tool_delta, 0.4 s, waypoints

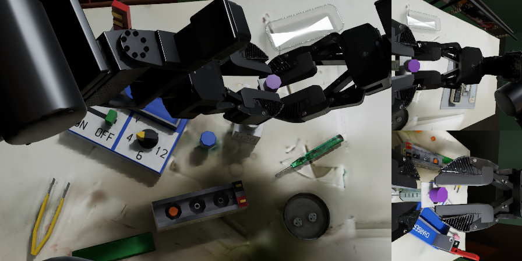R 162 709 282, -85 48 -22, -25 0 97, 20. L 147 656 278, 79 58 21, 25 0 -97, 29. Camera 857, 8 95 31, 100 -8 0

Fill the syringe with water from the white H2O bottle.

R495500502500500500487 L497501504500500500502
